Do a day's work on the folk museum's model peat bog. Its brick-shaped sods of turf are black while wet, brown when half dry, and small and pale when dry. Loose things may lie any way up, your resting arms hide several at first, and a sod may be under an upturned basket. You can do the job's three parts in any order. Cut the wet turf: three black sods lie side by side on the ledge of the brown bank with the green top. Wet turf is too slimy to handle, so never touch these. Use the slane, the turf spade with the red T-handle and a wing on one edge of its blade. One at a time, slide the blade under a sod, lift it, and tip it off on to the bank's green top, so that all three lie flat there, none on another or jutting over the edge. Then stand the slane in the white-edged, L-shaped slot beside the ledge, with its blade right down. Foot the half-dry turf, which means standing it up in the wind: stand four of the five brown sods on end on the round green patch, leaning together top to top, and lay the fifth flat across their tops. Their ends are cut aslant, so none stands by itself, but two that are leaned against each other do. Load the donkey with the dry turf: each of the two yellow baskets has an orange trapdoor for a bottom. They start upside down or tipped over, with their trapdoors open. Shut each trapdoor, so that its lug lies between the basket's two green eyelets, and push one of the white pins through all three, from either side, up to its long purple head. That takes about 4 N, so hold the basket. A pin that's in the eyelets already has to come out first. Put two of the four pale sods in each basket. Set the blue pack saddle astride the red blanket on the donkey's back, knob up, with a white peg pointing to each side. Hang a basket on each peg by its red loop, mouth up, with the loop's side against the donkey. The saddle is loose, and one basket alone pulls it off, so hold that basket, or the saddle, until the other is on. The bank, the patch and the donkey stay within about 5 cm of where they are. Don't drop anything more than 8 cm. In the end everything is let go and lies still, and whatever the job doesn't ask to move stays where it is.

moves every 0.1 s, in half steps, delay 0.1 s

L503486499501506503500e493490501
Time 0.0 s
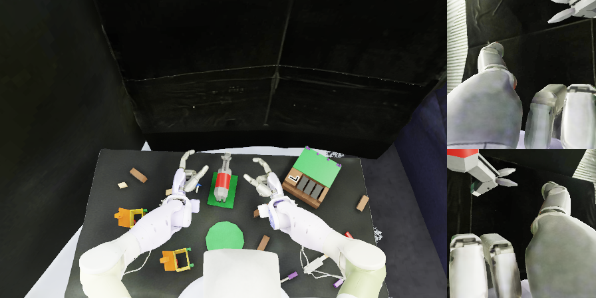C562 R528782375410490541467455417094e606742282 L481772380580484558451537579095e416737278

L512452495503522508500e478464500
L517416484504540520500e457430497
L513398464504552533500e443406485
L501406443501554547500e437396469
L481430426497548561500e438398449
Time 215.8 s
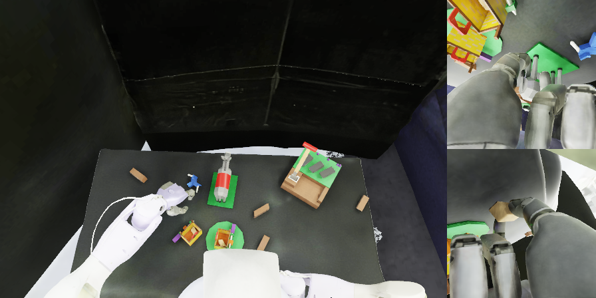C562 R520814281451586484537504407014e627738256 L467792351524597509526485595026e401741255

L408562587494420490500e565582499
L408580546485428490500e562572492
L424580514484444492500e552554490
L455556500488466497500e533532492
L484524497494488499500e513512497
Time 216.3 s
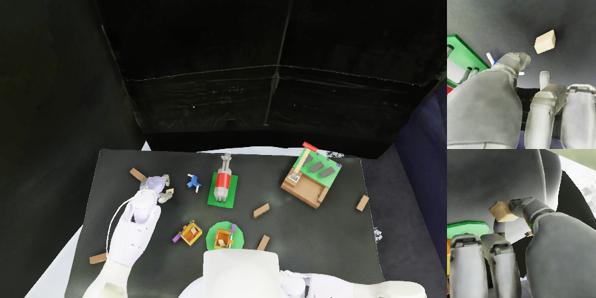C562 R520814281451586484537504407014e627738256 L445809367522596516464493593026e415759255

hold
hold
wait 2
L501506503500502500507
L500512504500504500507
L502514505
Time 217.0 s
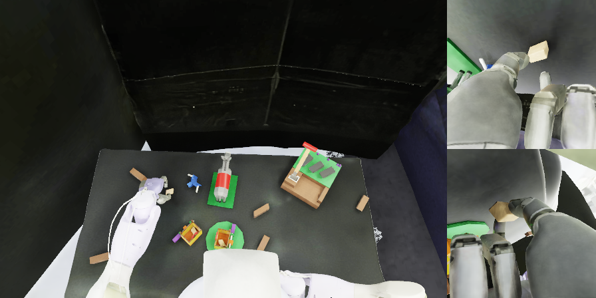C562 R520814281451586484537504407014e627738256 L443811367522596514463495593030e417760255

L503512504501502498500
L504510502
L503508504
L503508504e496492507
L503508504e495492506
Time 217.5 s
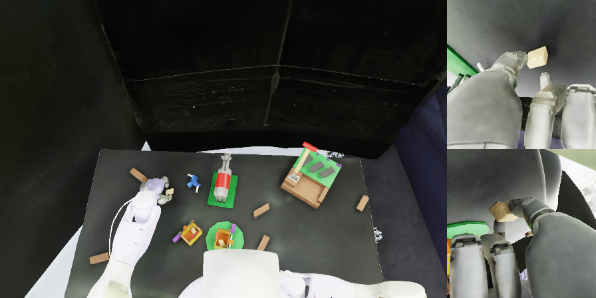C562 R520814281451586484537504407014e627738256 L444815367523596514464495593032e418760256

L499506502
L502506501
L502506501
L503504504
L503504504
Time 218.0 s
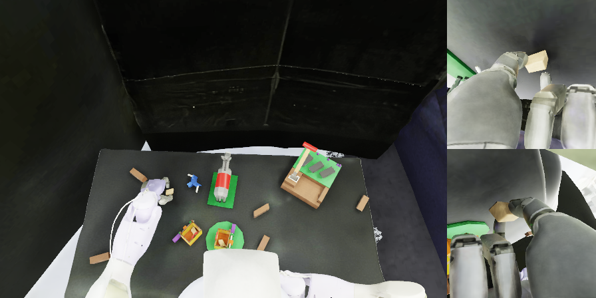C562 R520814281451586484537504407014e627738256 L444816367523596514464495593032e417759257

L504506502
L502508501
L504506502
L504506502
L503506504
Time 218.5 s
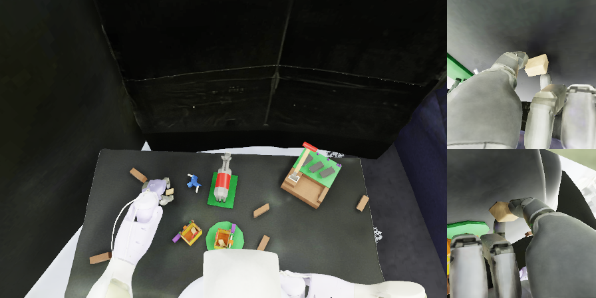C562 R520814281451586484537504407014e627738256 L445818368523596514464495593032e418760257

L501506503e496494507
Le496492505
hold
hold
hold
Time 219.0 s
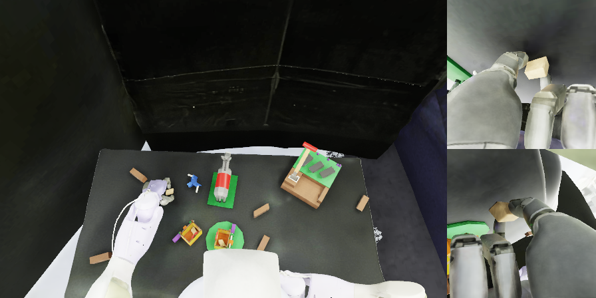C562 R520814281451586484537504407014e627738256 L445819368523596514464495593032e418759258

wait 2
L500500500500502500467
L500500500500502500467
L500500500500500500488
L502500501500500500488
L500500500500500500488
L500488500
L500476500
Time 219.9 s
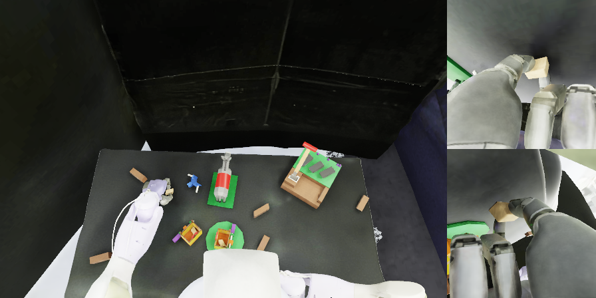C562 R520814281451586484537504407014e627738256 L445819368523596515464494593015e418759258

L498472499
L498472499
L498474499
L500474500
L500472500
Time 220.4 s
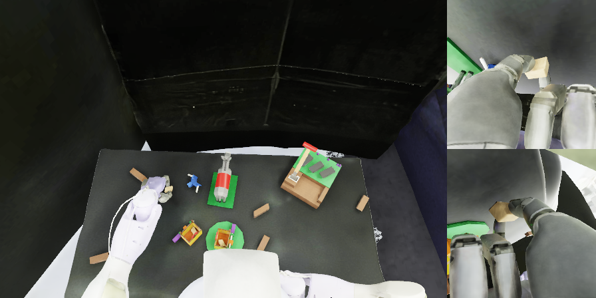C562 R520814281451586484537504407014e627738256 L445811368523596515464494593015e416758258

L498476499
L498488499
hold
hold
hold
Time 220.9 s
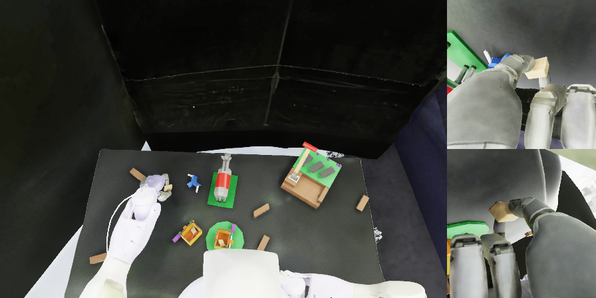C562 R520814281451586484537504407014e627738256 L445808368523596515464494593015e414757257

R496490513e500498500
R485462544502502501490e499498506
R474428572504504500490e497498512
R468400583e495496515
R469390572504498502490e495496515
R477402551e496496513
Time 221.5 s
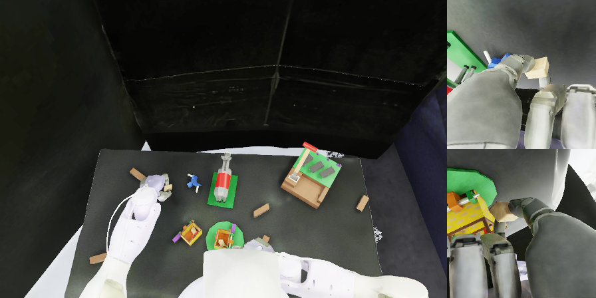C562 R515797296451586487535506407014e626737258 L445808368523596515464494593015e414757257

R487436527e498498508
R495474511e498500504
R499496502
hold
hold
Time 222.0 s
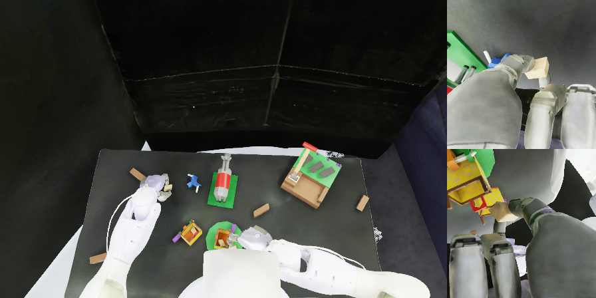C562 R513786301450586487536507407014e625737261 L445808368523596515464494593015e414757257

hold
R495506511e494506508
R481522538501500503490e480516528
R467536562500498504490e462526546
R458540573499498506490e451530554
R457536566502500505490e450524551
R468522542e465514534
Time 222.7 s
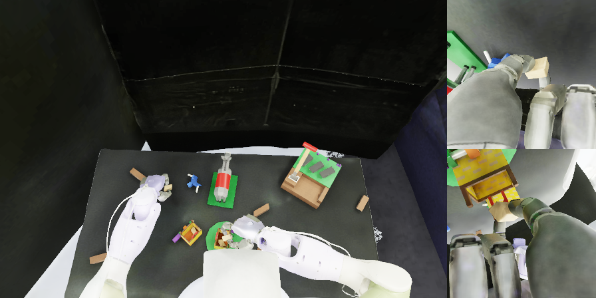C562 R506794315448584487536508407014e618742268 L445808368523596515464494593015e414757257

R485506517e484506514
R496500503
hold
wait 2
R502504501498502499490
R504508502496506498490
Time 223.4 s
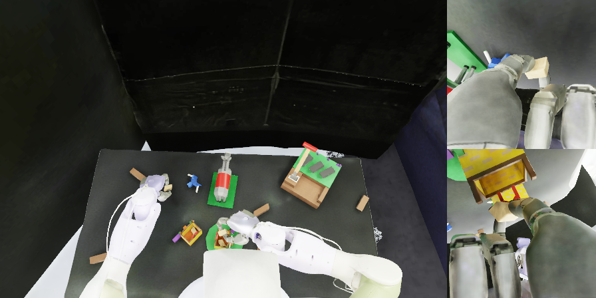C562 R503796318447584488536509407014e614743272 L445808368523596515464494593015e414757257

R504510502497508496490
R502510501497508496490
R500506500
R500506500
R502508501498502499490
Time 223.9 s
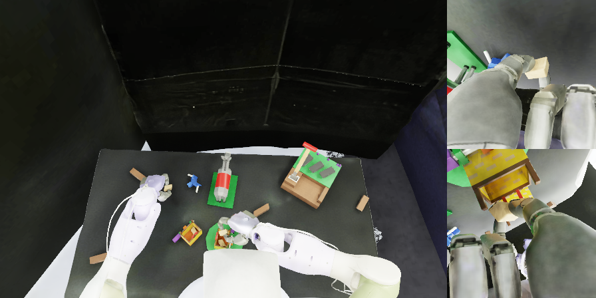C562 R504798319449585489531506405014e614744272 L445808368523596515464494593015e414757257

R502508501
R500506500498504499490
R500506500
R500506500
R500506500
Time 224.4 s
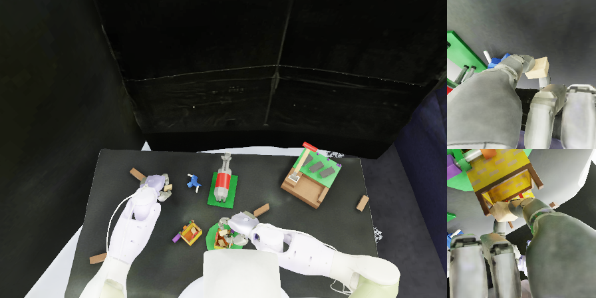C562 R504800319449585489529505404014e614745272 L445808368523596515464494593015e414757257

R500506500
R500508500
R498508499
R499508497
R500508500
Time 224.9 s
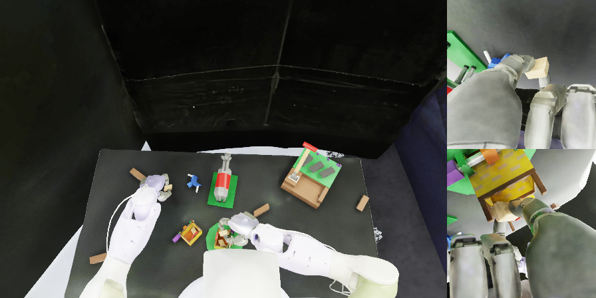C562 R504802319449585489529505404014e613746272 L445808368523596515464494593015e414757257

R500506500
Re499510493
Re499508493
hold
hold
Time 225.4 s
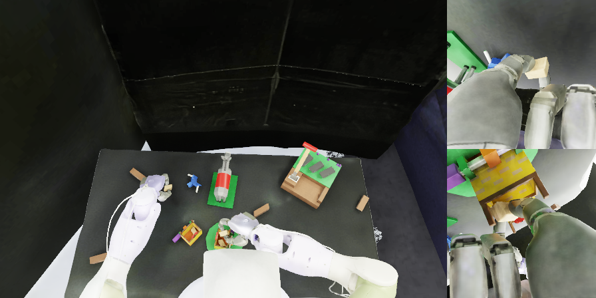C562 R504803319449585489529505404014e613747271 L445808368523596515464494593015e414757257

hold
hold
R500500500500500500517
R500500500500500500517
R500500500501500498513
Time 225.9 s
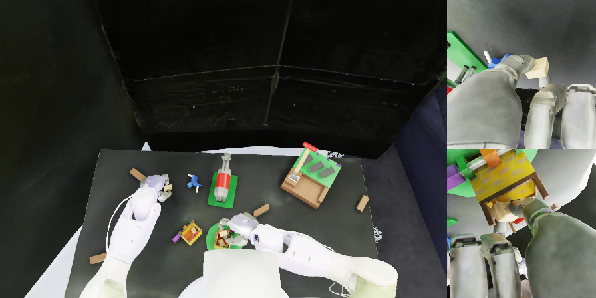C562 R504803319449585489529505404020e613747271 L445808368523596515464494593015e414757257

hold
hold
hold
hold
R500488500
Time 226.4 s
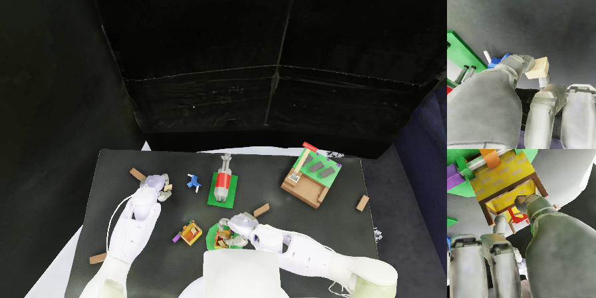C562 R504803319449585489529505404027e613747271 L445808368523596515464494593015e414757257

R500476500
R502472501
R502472501
R502472501
R502472501
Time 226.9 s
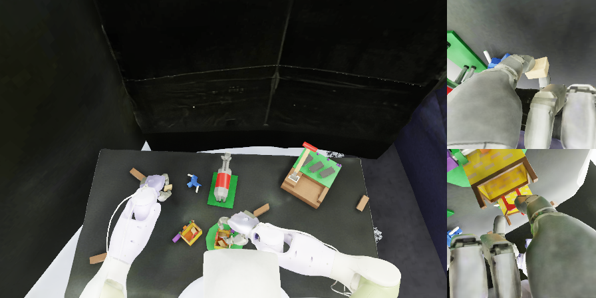C562 R504796319449586489529505404027e614745271 L445808368523596515464494593015e414757257

R500472500
R499472502
R501484503
R502496501
hold
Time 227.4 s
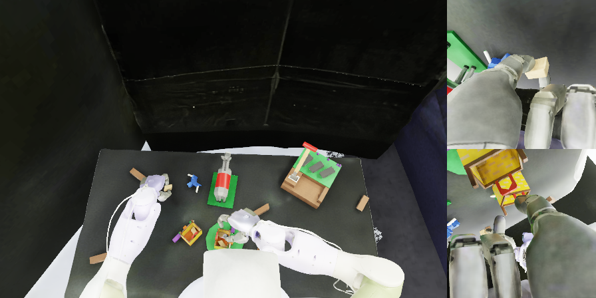C562 R504791319449586489529505404027e615743272 L445808368523596515464494593015e414757257

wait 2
L503494495502504501490e494498495
L510476476504514500490e480494477
L518456451505524498490e463486457
L525446432507532499490e454478448
L533444425507534499490e455474447
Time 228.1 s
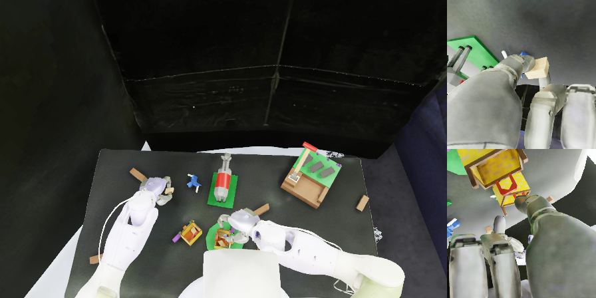C562 R504791319449586489529505404027e615743272 L449800361526595515477491597015e410755252

L533454429504532502490e464474456
L522472451501522503490e477482473
L508490479500508500490e490492488
L500500496
hold
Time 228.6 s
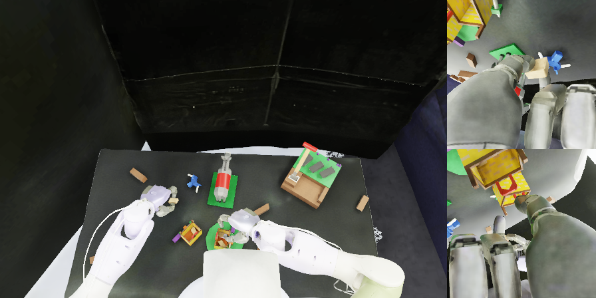C562 R504791319449586489529505404027e615743272 L454792349528595512496489599015e402750243

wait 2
L519506471502514501490e489492486
L557520397502542501490e470470456
L585532332498564499490e458452439
L568526348496556498490e467456453
L525512430498524499490e486478480
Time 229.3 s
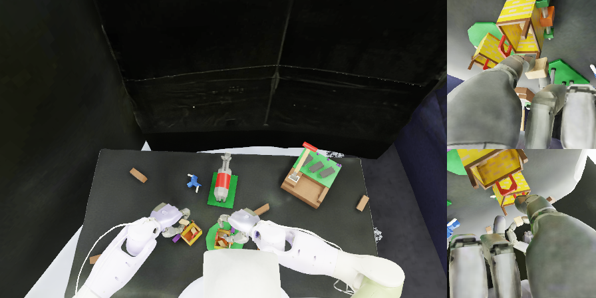C562 R504791319449586489529505404027e615743272 L467796325532595502528488595015e397745236

L503504486
hold
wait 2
L499506502499502502490
L499510502497506501490
L500510500497506501490
